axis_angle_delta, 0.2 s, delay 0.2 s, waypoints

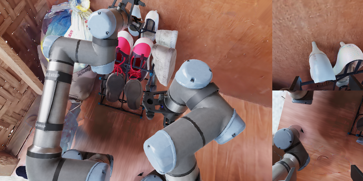R 222 -126 560, -11 -1 -99, 94 33 -11, 88. L 602 119 639, 80 -9 -59, -17 -98 -9, 82. Camera 3 -14 1227, 42 2 -91, 28 -95 11

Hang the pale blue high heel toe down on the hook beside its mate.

right position: 0.0 0.0 0.0; rotation: -0.68 0.16 0.72 0.2; gripper: 8.7
left position: -2.4 -0.6 2.6; rotation: -0.21 0.94 -0.26 0.1; gripper: 8.8
